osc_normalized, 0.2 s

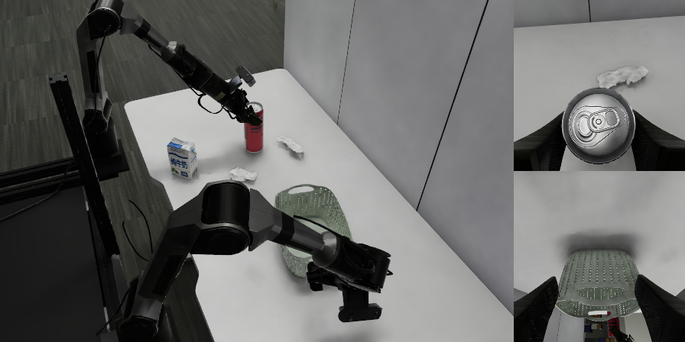R 375 -326 100, 12 55 -83, -98 19 -1, 79. L 409 228 118, 67 -3 -74, -5 -100 0, 56. Camera 20 -824 912, 26 70 -67, 93 -36 0

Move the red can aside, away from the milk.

[0.000, 0.000, 0.000, 0.000, 0.000, 0.000, -0.59, 0.007, -0.001, 0.021, -0.001, -0.002, 0.001, 0.23]
